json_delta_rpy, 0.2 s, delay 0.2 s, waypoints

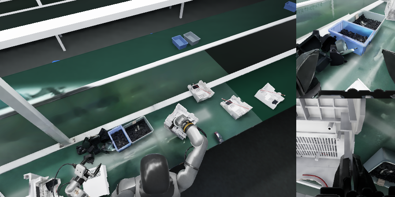R 370 -162 141, 33 14 -93, -71 69 -14, 3. L 163 342 167, 84 -48 -25, -49 -87 2, 82. Camera -104 32 1154, 57 -3 -82, -8 -100 -2

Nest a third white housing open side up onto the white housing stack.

{"right": {"position": {"x": 1.6, "y": -5.6, "z": -12.5}, "rotation": {"roll": 0.0, "pitch": 1.6, "yaw": 0.4}, "grip": 0.00}, "left": {"position": {"x": 0.0, "y": -0.1, "z": 0.1}}}
